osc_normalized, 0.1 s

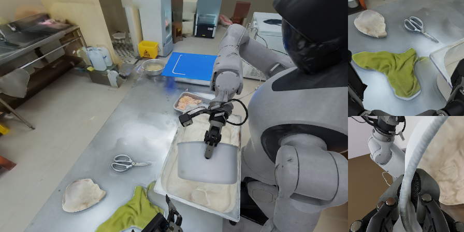R 234 251 333, -2 88 -48, 0 -48 -88, 7. L 352 449 234, 89 -36 -29, -37 -93 2, 121. Camera 252 495 773, 25 -62 -75, -93 -38 0

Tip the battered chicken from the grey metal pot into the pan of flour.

[0.037, -0.061, -0.006, 0.148, 0.039, -0.017, 1.00, 0.000, 0.000, 0.000, 0.000, 0.000, 0.000, -1.00]
